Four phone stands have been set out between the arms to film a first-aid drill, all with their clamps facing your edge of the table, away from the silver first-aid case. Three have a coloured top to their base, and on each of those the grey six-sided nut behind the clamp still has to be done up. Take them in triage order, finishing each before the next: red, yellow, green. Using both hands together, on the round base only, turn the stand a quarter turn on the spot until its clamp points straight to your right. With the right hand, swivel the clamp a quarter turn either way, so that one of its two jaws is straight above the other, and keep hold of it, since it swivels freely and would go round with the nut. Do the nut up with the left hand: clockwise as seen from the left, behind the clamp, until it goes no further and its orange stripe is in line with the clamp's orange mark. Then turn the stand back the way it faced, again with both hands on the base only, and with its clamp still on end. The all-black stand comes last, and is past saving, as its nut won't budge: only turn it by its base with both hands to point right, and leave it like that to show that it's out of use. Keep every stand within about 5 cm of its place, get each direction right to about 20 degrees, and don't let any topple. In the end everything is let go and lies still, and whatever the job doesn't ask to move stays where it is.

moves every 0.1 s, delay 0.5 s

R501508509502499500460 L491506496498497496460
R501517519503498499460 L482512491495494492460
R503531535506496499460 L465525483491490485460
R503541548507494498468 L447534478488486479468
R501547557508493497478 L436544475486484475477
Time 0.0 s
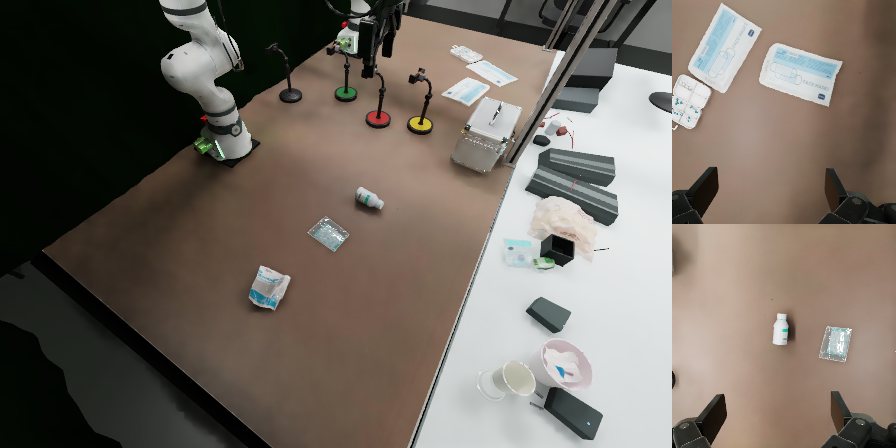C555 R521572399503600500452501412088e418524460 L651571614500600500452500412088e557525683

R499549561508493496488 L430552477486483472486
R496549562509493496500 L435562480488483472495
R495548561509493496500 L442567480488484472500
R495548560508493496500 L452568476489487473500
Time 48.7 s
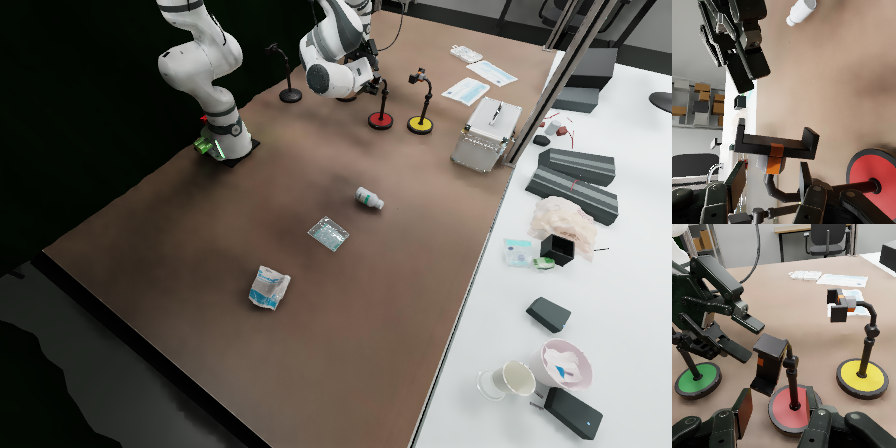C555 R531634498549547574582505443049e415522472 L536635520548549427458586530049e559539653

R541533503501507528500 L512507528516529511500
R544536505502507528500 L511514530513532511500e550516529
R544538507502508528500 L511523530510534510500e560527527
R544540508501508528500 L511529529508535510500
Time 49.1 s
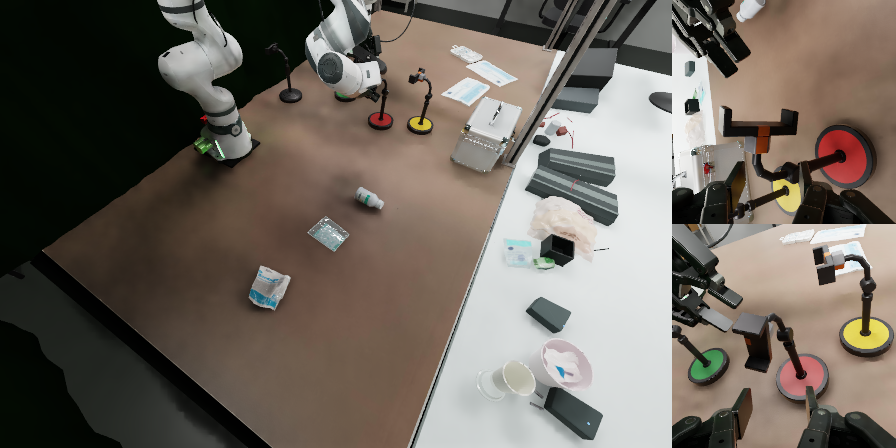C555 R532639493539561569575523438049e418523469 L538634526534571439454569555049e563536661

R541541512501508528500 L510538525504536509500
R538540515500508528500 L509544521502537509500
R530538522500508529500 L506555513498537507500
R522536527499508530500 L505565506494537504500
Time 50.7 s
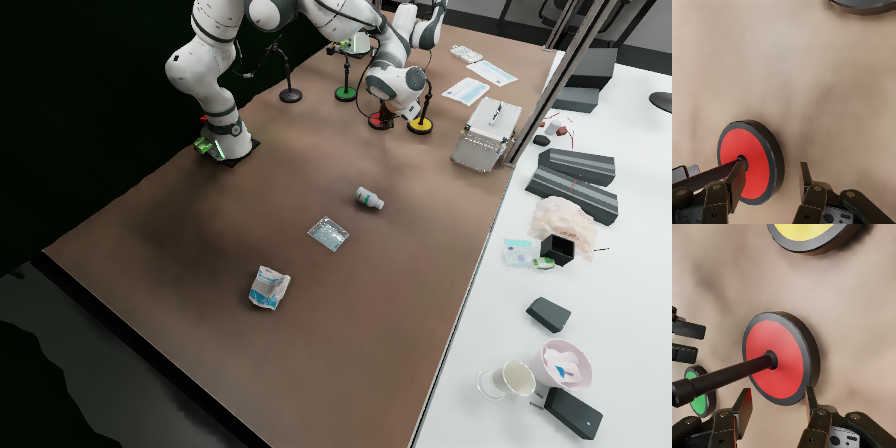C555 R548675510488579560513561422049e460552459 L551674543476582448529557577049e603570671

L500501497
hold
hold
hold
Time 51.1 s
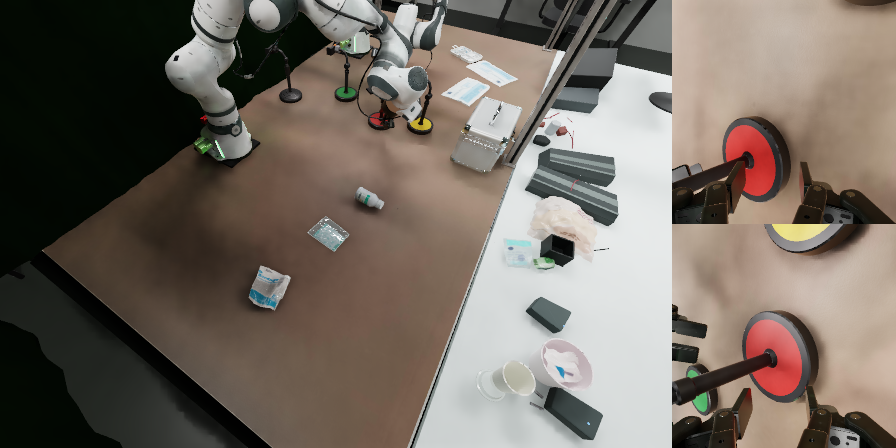C555 R549674509486579560512561422049e460552459 L552673542476581447530558575049e603570670

hold
hold
hold
hold
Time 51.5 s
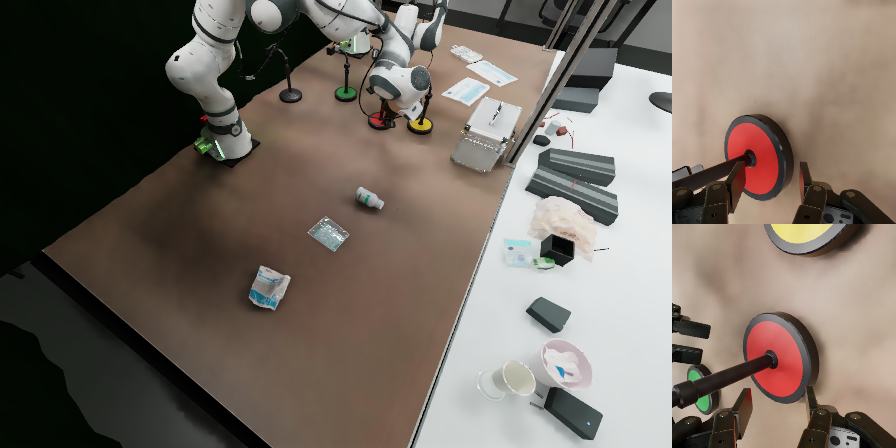C555 R549674509485579560512562422049e461553459 L552674541476581446531559575049e603570669

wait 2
R504499495499502498494 L503499498502495498494
R508499490499504497494 L506499495503491495494
R510499488498505496495 L509499493501489496500
R511499488498506495500 L512499491499489497500
R508498492499505496500 L512500494499492497500
R504497496499504497500 L511500497500494497500
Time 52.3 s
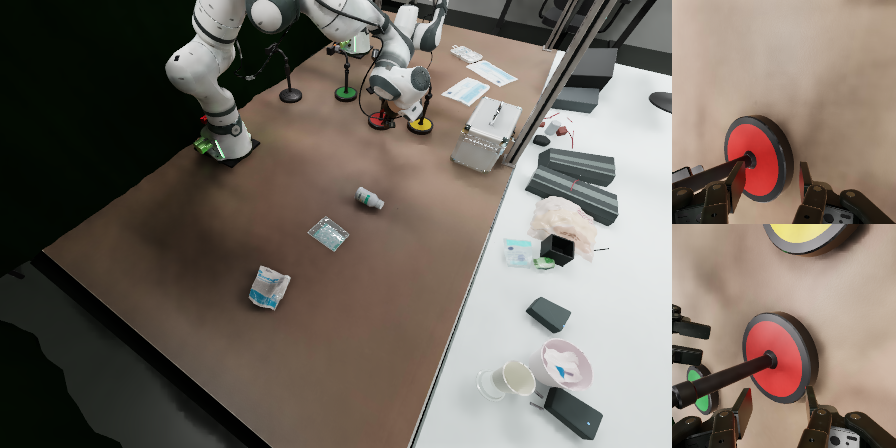C555 R549674509485579560512561422048e461553459 L552674540476581446531559575047e603570669

R501497498500503498500 L508499499500496497500
R501497499500503498500 L505498499500496497500
R500497499500503498500 L504498500500497498500
R500497499500503498500 L503498500500497498500
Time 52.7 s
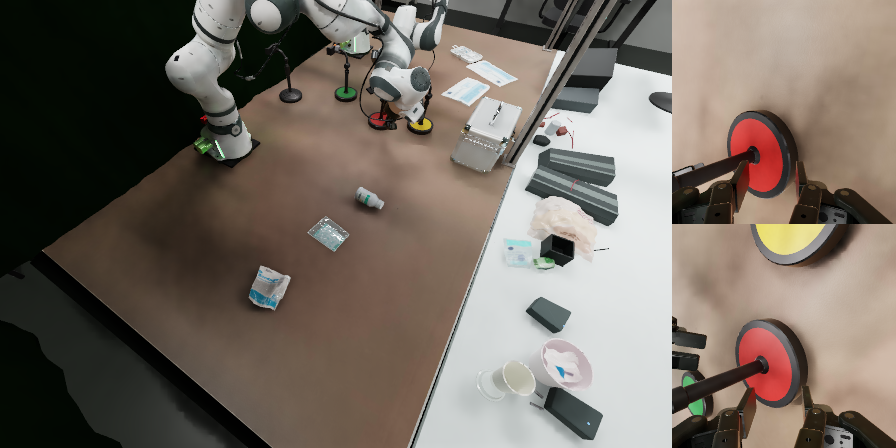C555 R551675506488580559511560421043e461553459 L553674538479580444526559576042e602570667

R498497500 L503498500501497498500
R497497500 L503498500501498498500
R497497500 L503498500
R498498500 L502499501
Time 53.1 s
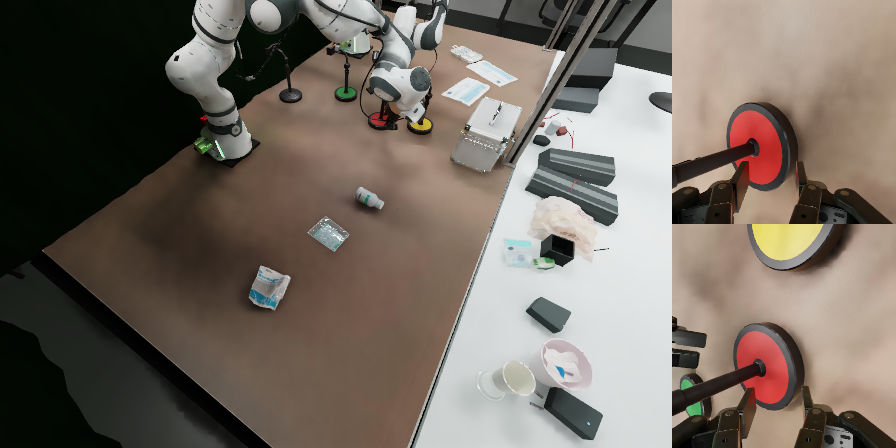C555 R552675505490580559511559420043e461553459 L554674538481580443525560576042e602570667

L502501502
L501502502
L499503502
R501500502 L498503502
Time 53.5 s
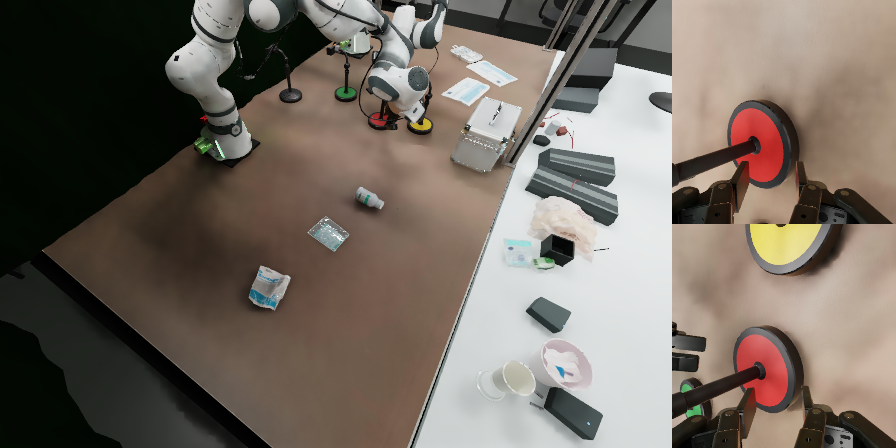C555 R553674505492581559509559420043e460552459 L555673538483580443524559577042e601569667

L498502501
L497501501
L497501501
L497501501
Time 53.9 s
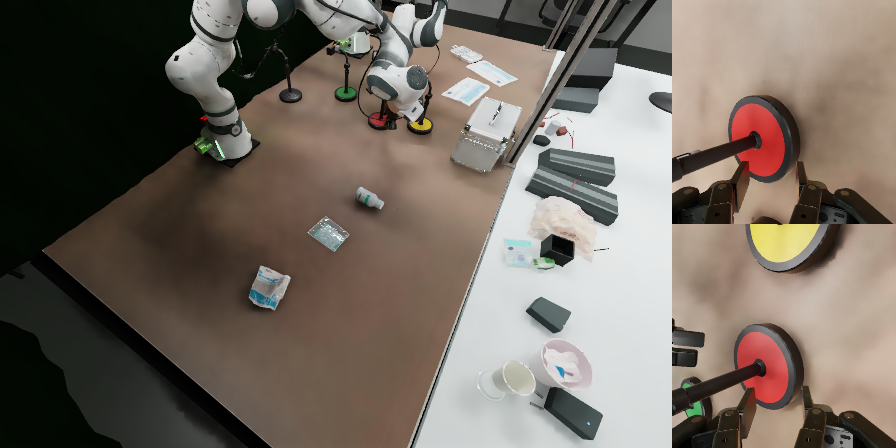C555 R552674505492581558509559420043e459551459 L556673537484581443524559577042e600567666

L498501500
hold
hold
hold
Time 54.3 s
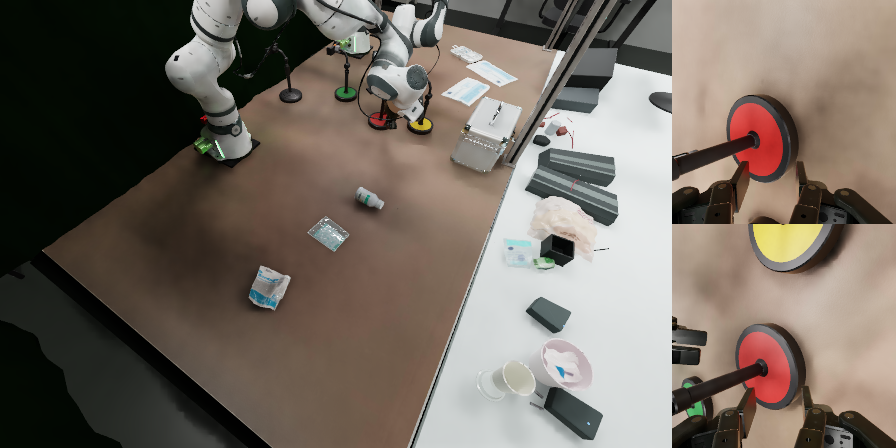C555 R552674505492581559510559420043e459551459 L556673538485581443524559577042e600567666

hold
hold
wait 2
L501498499
L502498499
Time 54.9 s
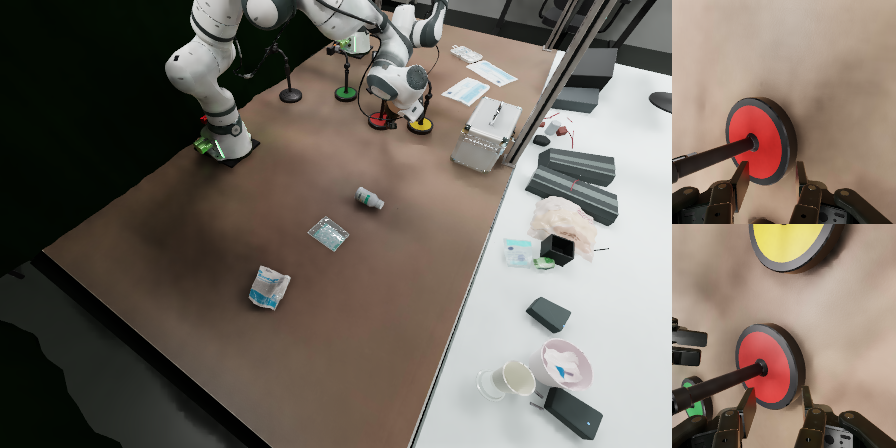C555 R552674505492581559510559420043e459551459 L555674538484581444524559577042e600567666

L502498499
L501499499
hold
hold
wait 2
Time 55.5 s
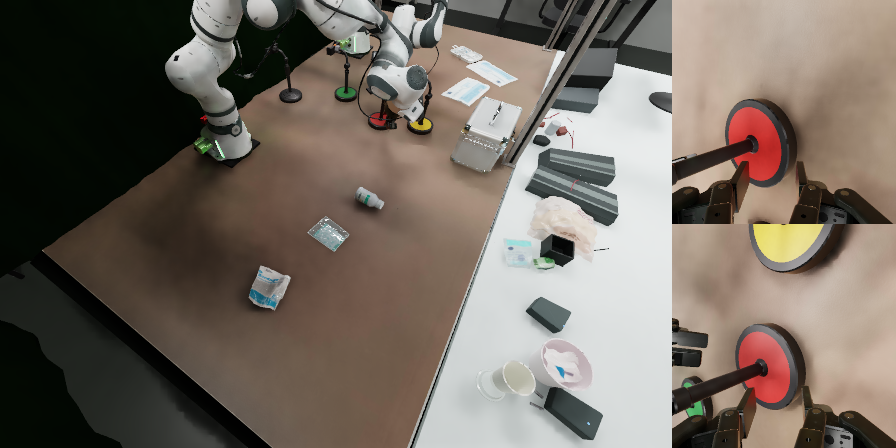C555 R552674505492581559510559420043e459551459 L555674538484581444524559577042e600568666

R507505503 L489504501
R512510506 L478508502
R515515510 L467511500
R517518512 L459513498
R514521514 L458513492
R512522514 L460513487
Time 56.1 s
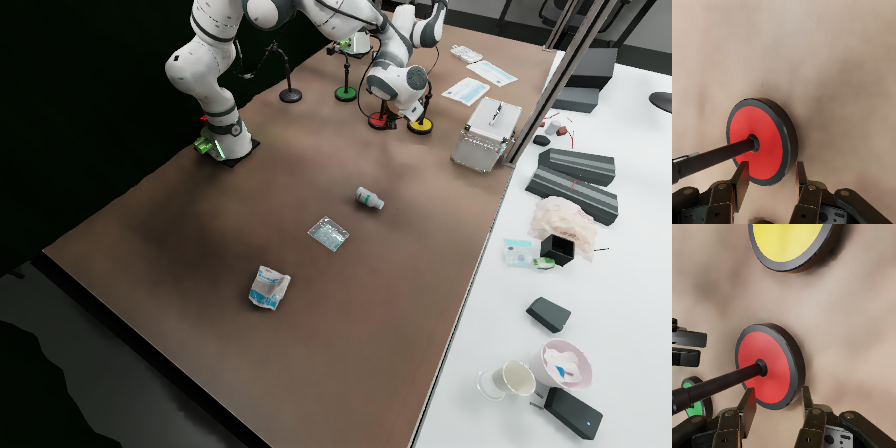C555 R552674505492581559510559420043e460552458 L555674538484581444524559577042e600568666

R507521512 L475515484
R503519510 L489519482498497500500
R501515507 L500519485498497500500
R500512505 L504519488498498501500
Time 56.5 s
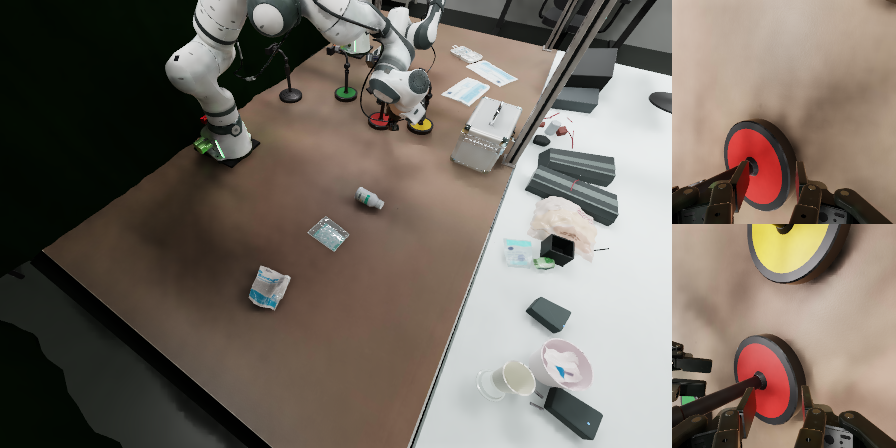C555 R555677508493580560510561421043e462555458 L547676538483581444525558577042e600570663

R501508503 L504515492
R501505501 L501510494
R501503500 L499505496
L498503497
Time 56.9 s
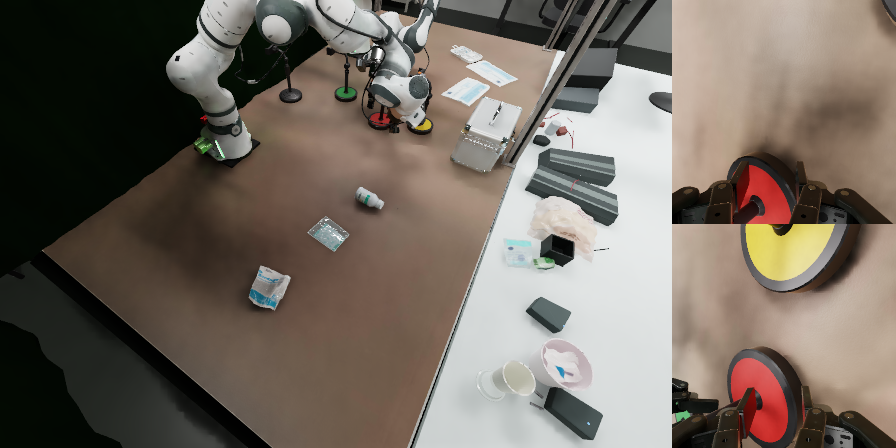C555 R557682511493579561510561421043e465560459 L539680535483582445525558578042e599574658

L498502497
R500502500 L498501498
R499502499 L498500499
R499502498
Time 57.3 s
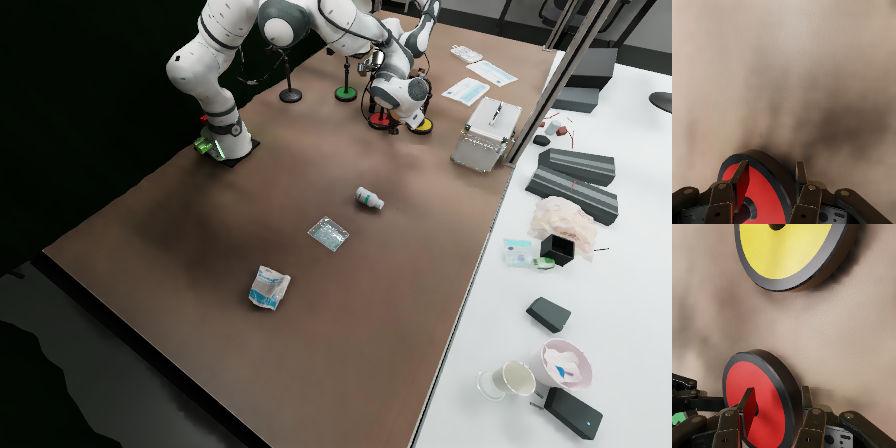C555 R557684512493579561510561421043e466561460 L540684533483581444523558578042e600579657

R499502497 L501498501
R500501497 L502498501
R500500498 L502498501
L502498502
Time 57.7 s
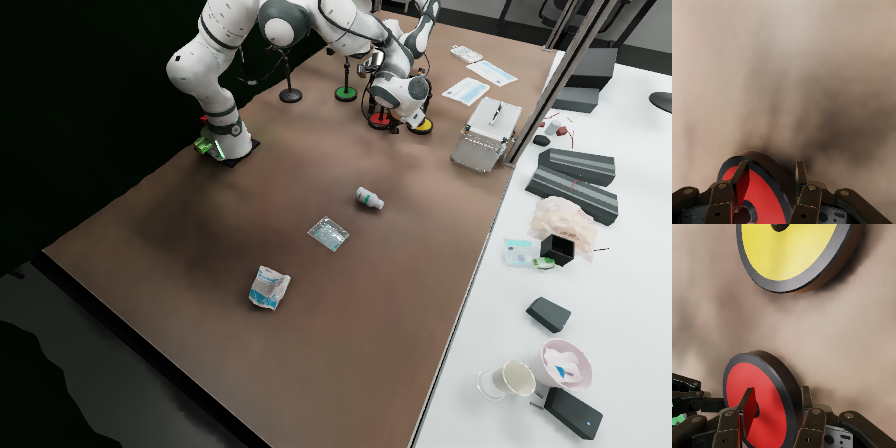C555 R557684513493580560510560421043e466561460 L540684532484581444524559577042e599579656

L501498502
L501498502
L500499502
L499500502
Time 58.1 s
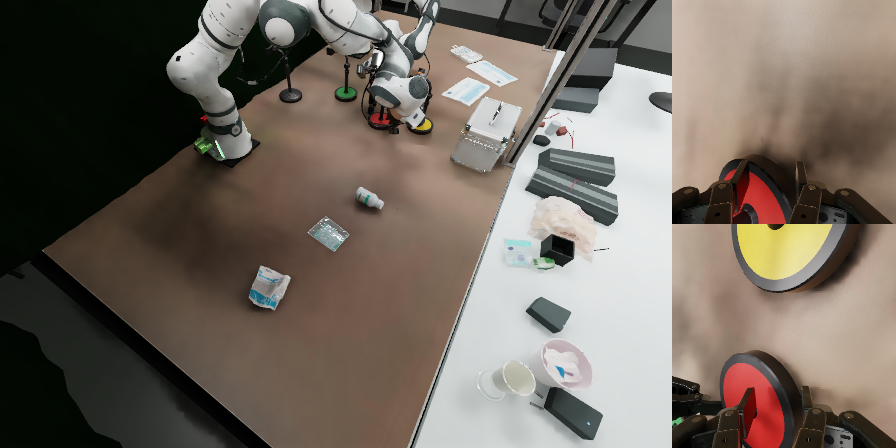C555 R557685513492580559510559420043e466561460 L539685532483580443523559577042e599579655

L499501503
L499501503
L499501502
hold
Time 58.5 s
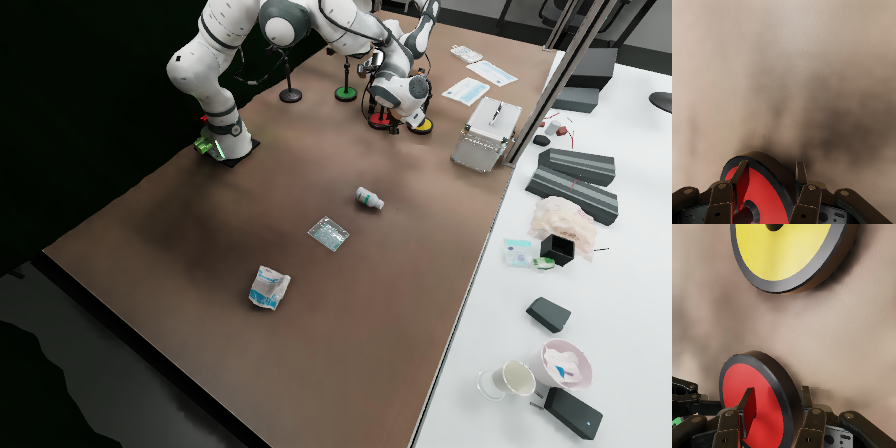C555 R557685512492581559510559420043e466561461 L540684532483580443523560577042e599579655

hold
R499500500500500500490 L500500500500499500490
R499500500500500500490 L501500500500499500490
R499500500500500500493 L501500500500500500493
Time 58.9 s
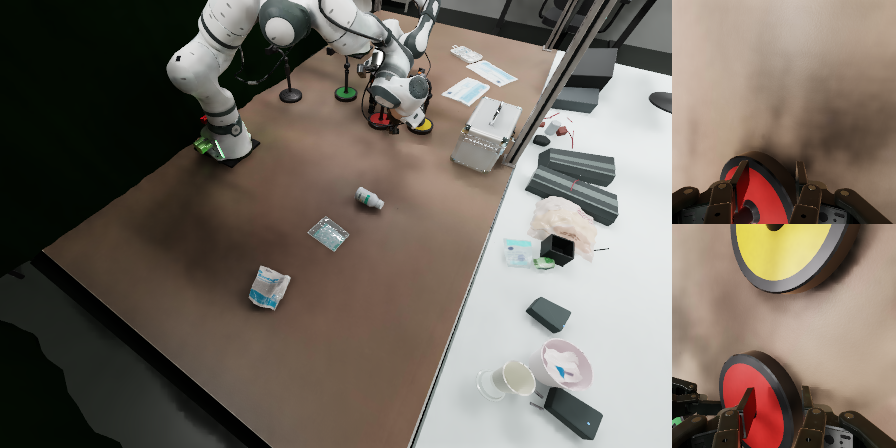C555 R557685512492581559510559420043e466561461 L540684532483580443524559577042e598578655

hold
hold
hold
hold
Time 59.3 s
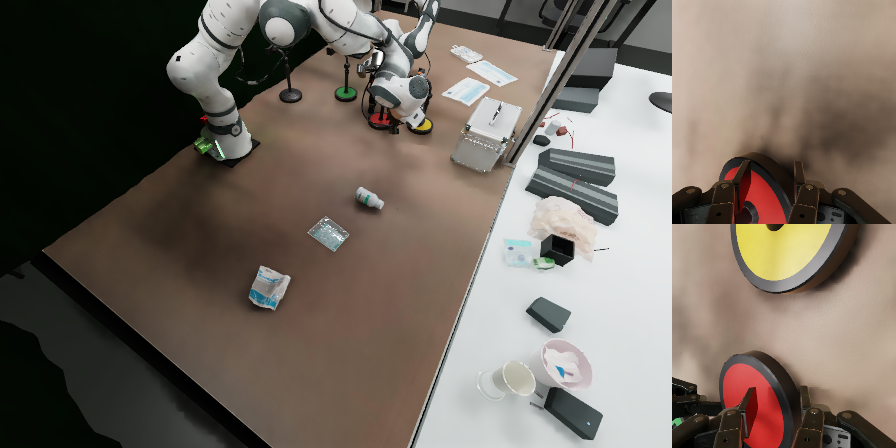C555 R557685512492581559510559420036e466561461 L540684532483581443523559577036e598578655

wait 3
R498499504 L503499496
R496499508 L505498492
R495498513 L507495487
R493498516 L507493484
R491497515 L508493487
R489497514 L510493488
R484496514 L513492490
R480495513 L516492493499499499500
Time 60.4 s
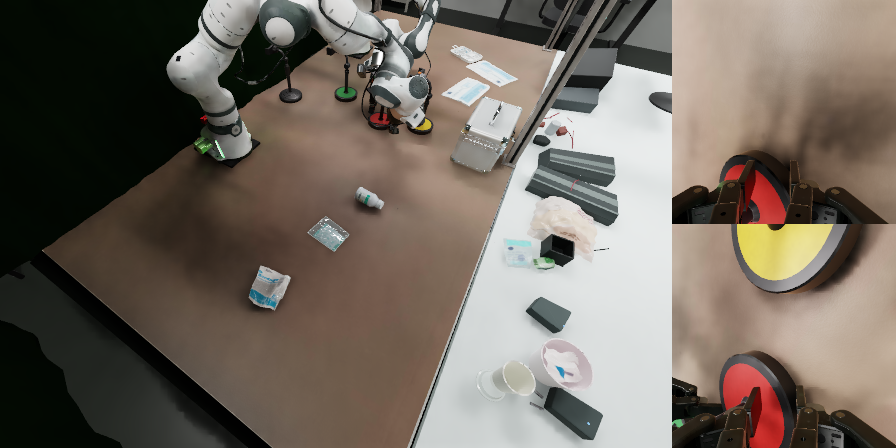C555 R557685513492581559510559420033e466561461 L540684532484580443523559577032e598578655

R476494512 L519492494
R473493513 L522492496
R470493513503499502500 L524492496
R469493514503499502500 L525493495499498499500
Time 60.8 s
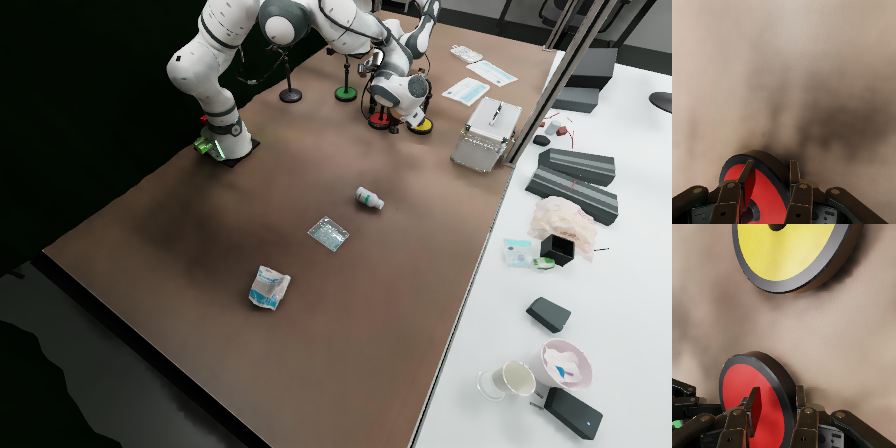C555 R557685513493581558510558419033e466560461 L540684532483581444523558578032e598578655

R469492516504499502500 L525493492
R469492517504499501500 L524494490
R471492519504499501500 L522494488
R472492521504499500500 L520494486
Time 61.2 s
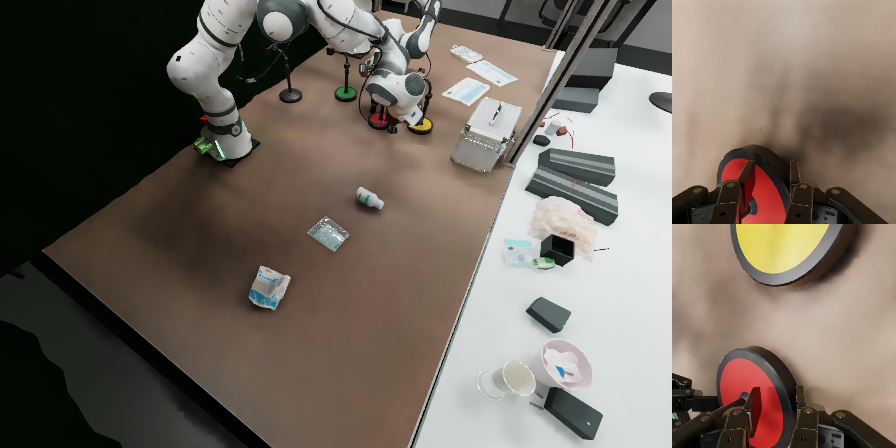C555 R555685512494582556510557418033e465559461 L542684533483581444523558578032e599577656

R474491524504499500500 L519494484
R475491526504499499500 L519495483
R476491528505498499500 L518495481
R477491529505498499500 L517495480
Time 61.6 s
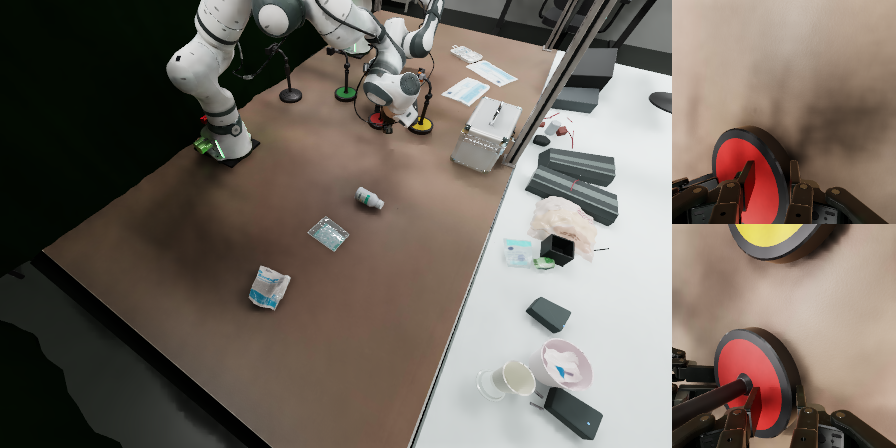C555 R550685512493583556508556418033e463556461 L547683534485581444522558578032e600576658

R480490530505498499500 L514496480498500501500
R483490530505499499500 L512496479
R487490529505499498500 L508496479
R490490528505499498500 L504497480
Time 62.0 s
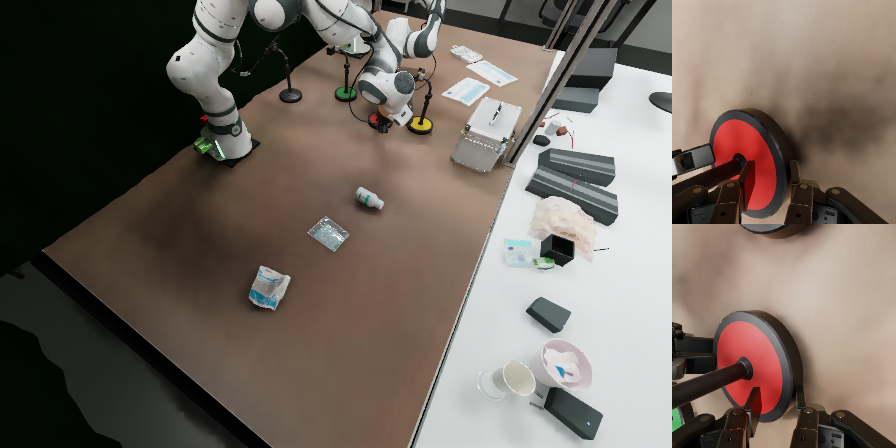C555 R546685512493583555507556417033e461553462 L552683533486582444522557579032e600576659

R494491525505499498500 L499497481498500502500
R498491522505499497500 L495497483498500503500
R500491520504499497500 L492497484498501503500
R501491519504500497500 L490498485498501503500
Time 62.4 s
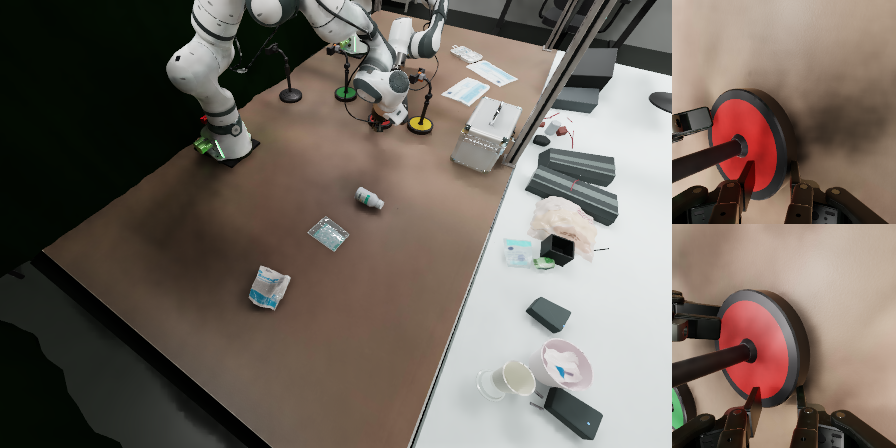C555 R541685514492583556507556418033e459551462 L557683532487582444522557579032e600576660

R502491518504500497500 L490498485498501503500
R502491518504500497500 L489498485498501503500
R502491518504500497500 L489498485498501503500
R502491518504500497500 L489498485498501503500
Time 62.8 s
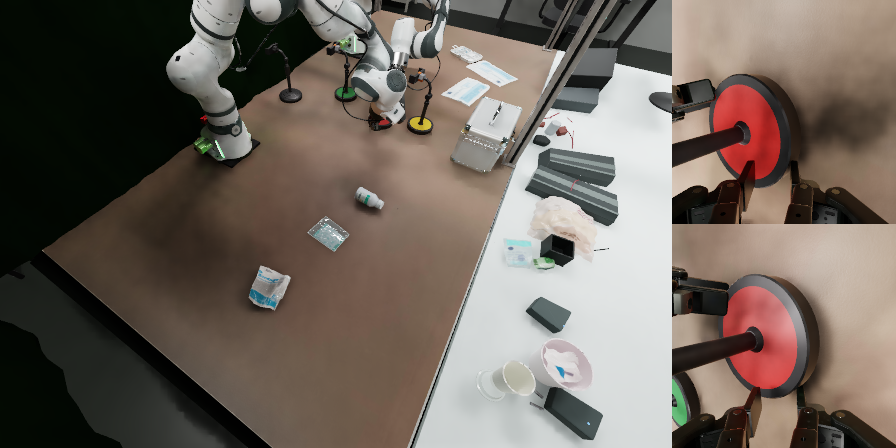C555 R539684516491582556507557418033e459550463 L560683531488582444522557579032e601576660

R502494513504500497500 L492498489498501503500
R501496509504500497500 L494499493498501503500
R499498503504500497500 L498499498498501503500
R497501498504499497500 L502500503498501503500
R493497494503499497500 L506496507498501503500
R490492491503500497500 L509493511
R497486490504503497500 L517491517501502501500
R504480489504506497500 L525490522504502500500
R517473487505510496500 L541489525504503501500
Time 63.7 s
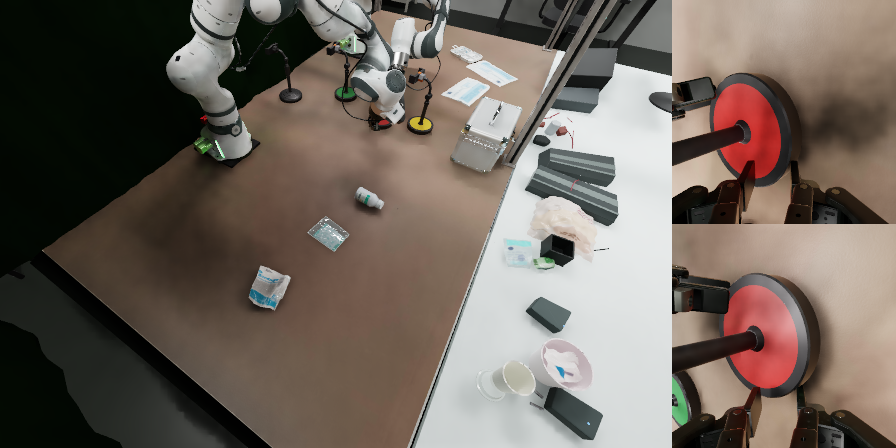C555 R538685516491582557507557418033e459550462 L560683531488582444522557579032e601576660

R527470486506513496500 L555487527503504502500
R536472489508516497500 L564488514498506505500
R544475493509517497500 L568491502494507507500
R549481501509518498500 L563494482493509508500
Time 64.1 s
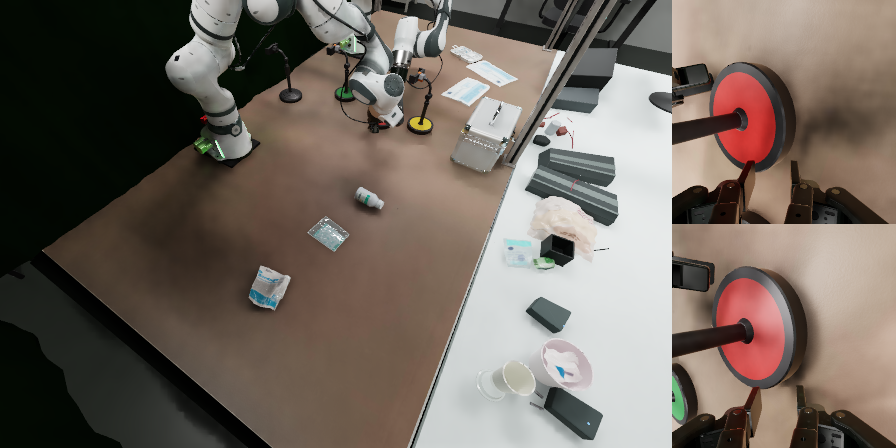C555 R537685513492581558506558419033e458549461 L564682533487581443521558579032e602575664

R553487508509519499500 L557497465494511508500
R556493515508520499500 L550497448497513508500
R557498519507520499500 L546496437499515507500
R552501520505518499500 L537496436499516506500
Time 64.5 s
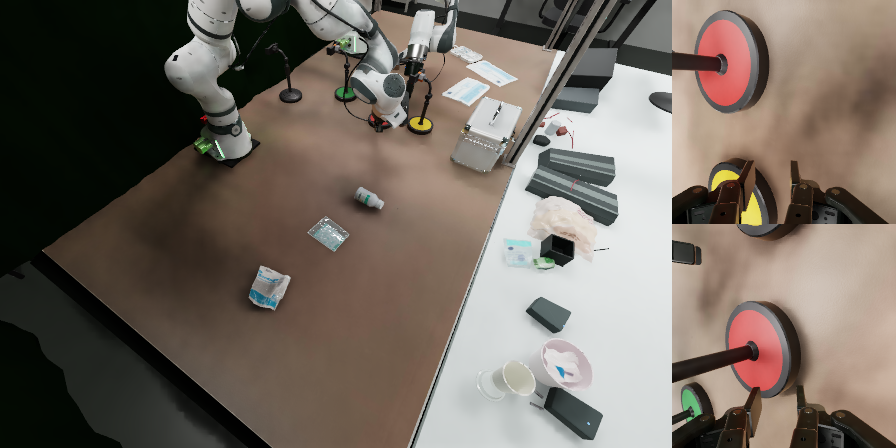C555 R545678508501579562498562421033e456547459 L583678539487583446523556580032e605573673

R547502521503517499500 L531499439498515505500e487550446
R538501518502514499500 L520504449497513505500e485539451
R531500515502511499500 L514507460497511504500
R522500510502508499500 L508509475498508504500
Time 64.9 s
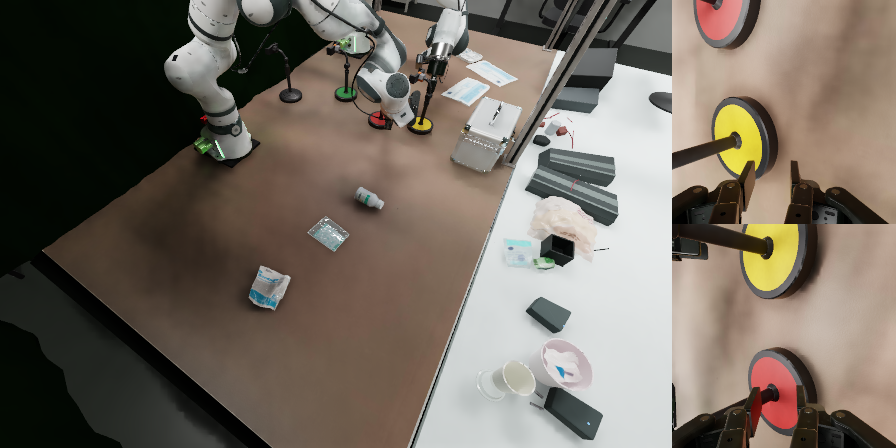C555 R557673508513575565485566427033e457549458 L603675534481581445529558576032e611584679

R517500505503505499500 L504509486499505505500
R512500502503504499500 L502510494499503505500
R510500501502503499500 L500510498500503506500
R509500502502503500500 L498509499500503506500
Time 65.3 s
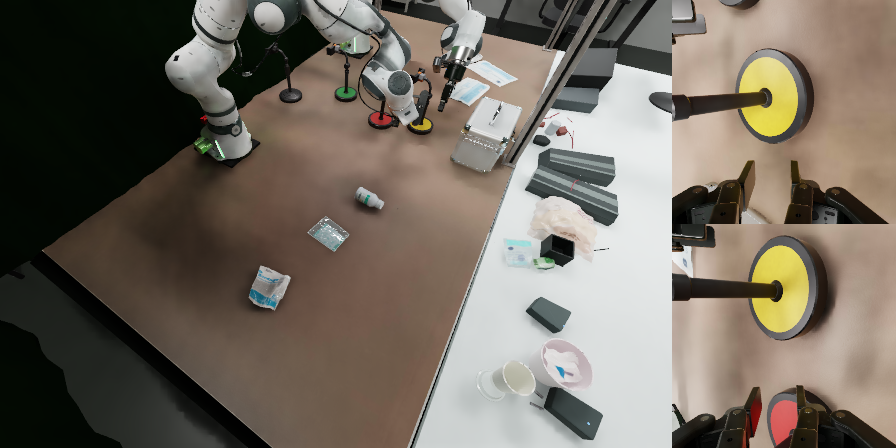C555 R568674513522574563475567430033e461553460 L613671518474580447538559571032e609594668

R509500502502503500500 L497508499500503506500
R507501502 L497507498499502504500
R505501502 L498506498499501503500
R503501502 L498504499
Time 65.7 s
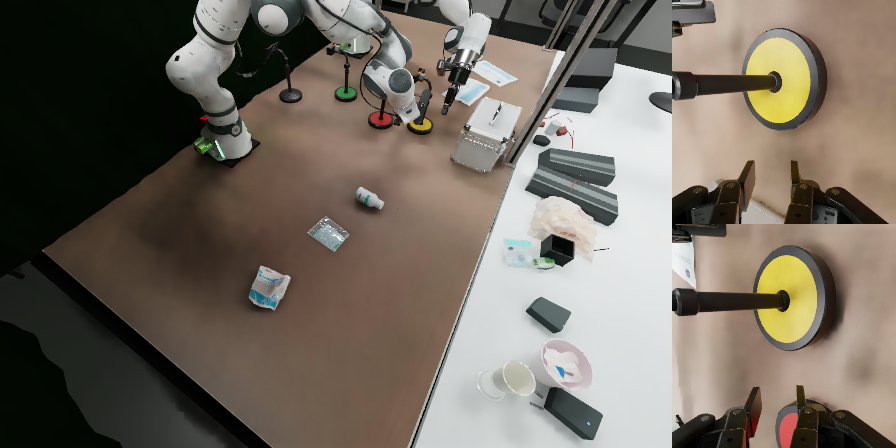C555 R571674514525574562473567431033e462555461 L615672514473580447541560569032e607597663

hold
L500498500
R499498499 L501496501
R499498499 L501497501
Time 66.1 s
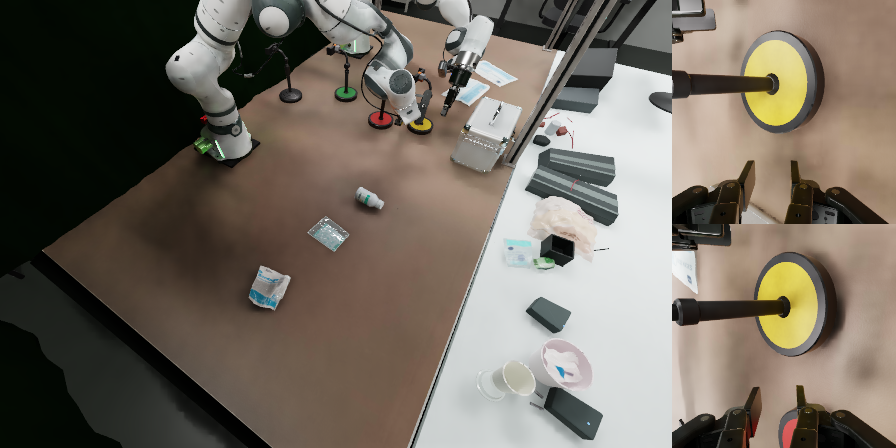C555 R572674514526574563471568432033e463555461 L615673514469579447540561568032e607600662

R498499499 L501499502
R498499499 L501500502
R498500499 L501500502
R498500500 L501500502
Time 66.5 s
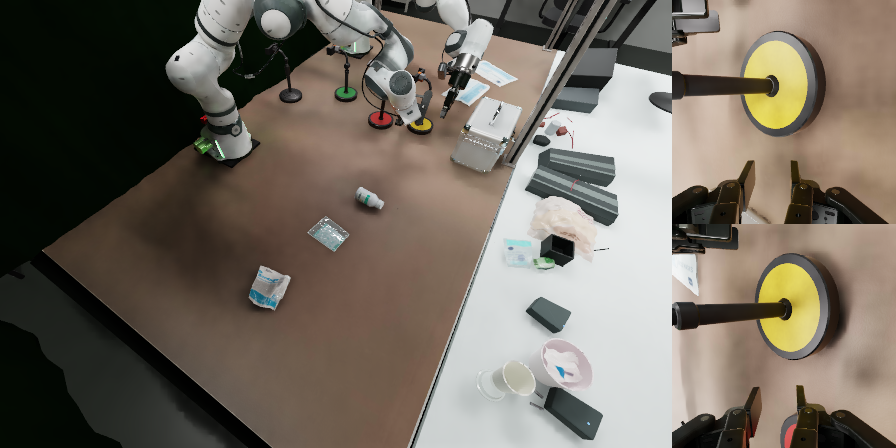C555 R573674515526573563471568433033e463556461 L614674513467578447539563567032e606602662

R498500500 L501500502
R498500500 L501500502
R498500500 L501500502
R498500500 L501501502
R498500500 L500501502
R498500500 L500502502
R498500500 L499501501
R498500500 L498501501
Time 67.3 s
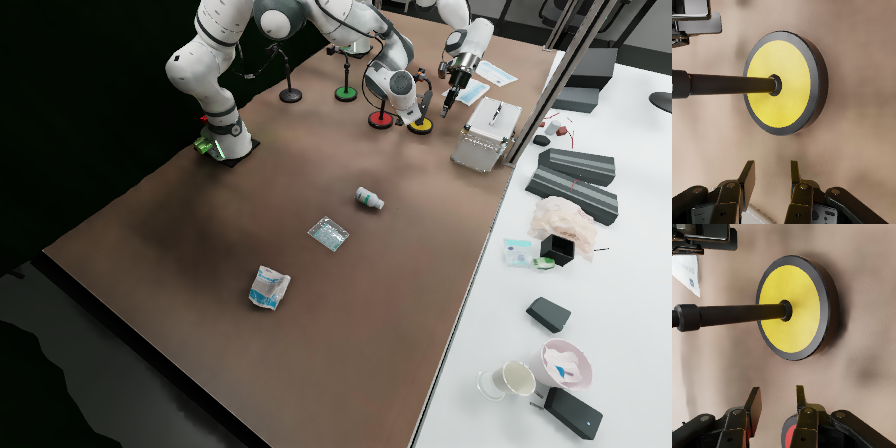C555 R574674515527573563471569433033e463556460 L614674513467578447539563567032e606601662

R498500500
hold
hold
hold
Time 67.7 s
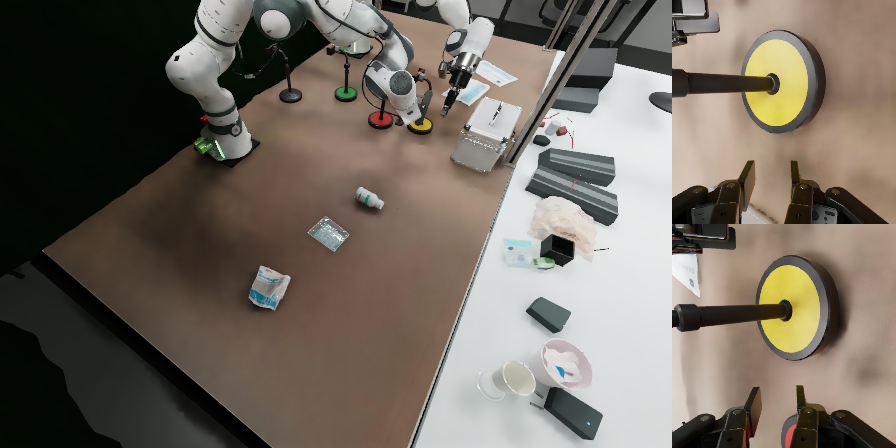C555 R573674515527573563471569433033e463556460 L615674513468578447540562567032e606601662

hold
R505509498500499499510 L492509504500499500510
R512520496500500499510 L484518509500499500510
R516527497500500499508 L481524507499500500507
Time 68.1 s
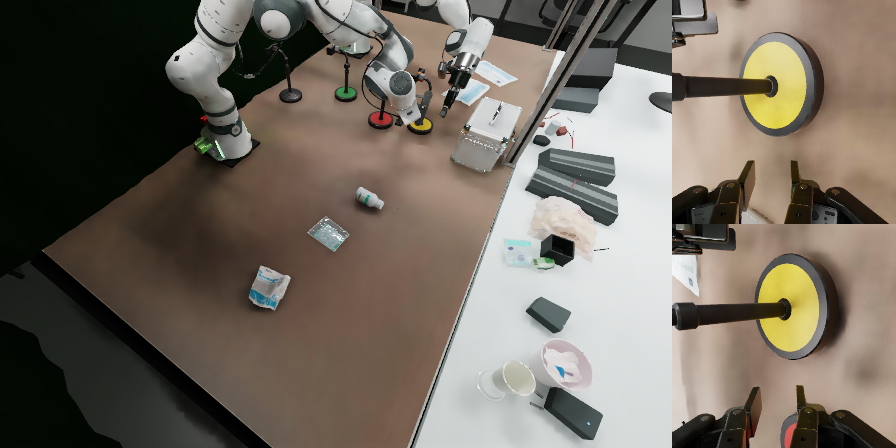C555 R573674515526573563471568433033e463556460 L614674514468579448540562567032e606601662

R520533498 L482525504
R521531498 L488520500e499502499
R521528499 L491515496e498501497
R519520499 L495508495
R516514500498499498500 L496502494
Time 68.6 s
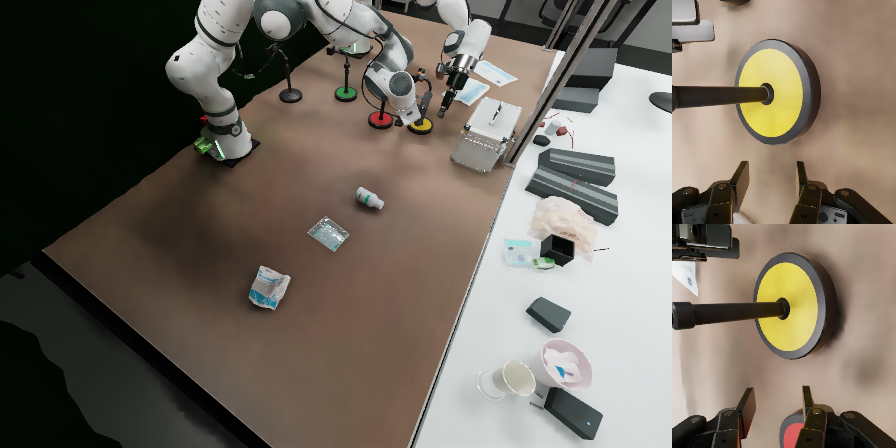C555 R573675515526573563470569434043e464557460 L612677515467579449540561568043e607601662

R514510499498499498500 L498498495
R512509499497499498500 L498498495
R511509499 L498498495
R510509499 L498498495
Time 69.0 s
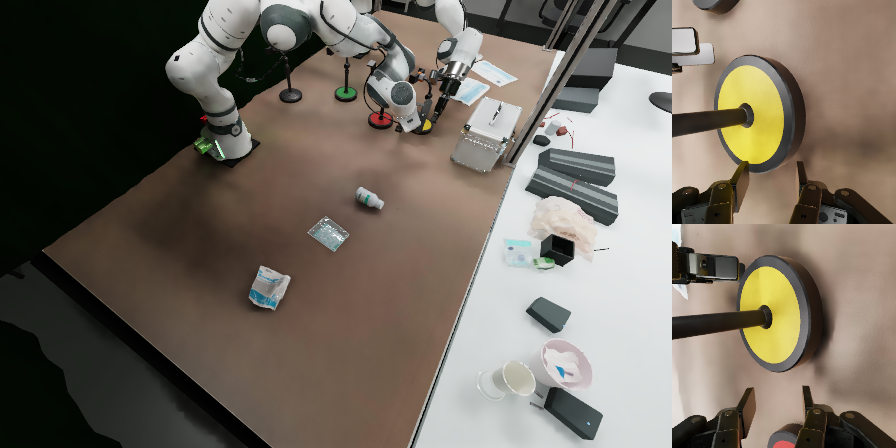C555 R575681515526572564469569435043e467562459 L608684516467579449539561569042e607601663

R508508499 L498498495
R506506500 L499499497
R504504499 L500499498
R502501499
